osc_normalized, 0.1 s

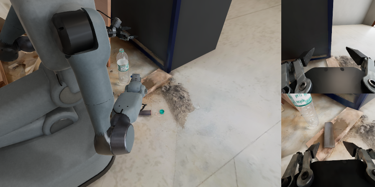R 335 46 91, 40 54 -74, 80 -60 -1, 80. L 426 205 403, 96 -15 -23, -15 -99 1, 101. Camera -120 -661 993, 38 56 -74, 83 -56 0

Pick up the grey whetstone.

[0.001, 0.015, -0.007, -0.002, -0.002, 0.004, -0.56, 0.000, 0.000, 0.000, 0.000, 0.000, 0.000, -1.00]
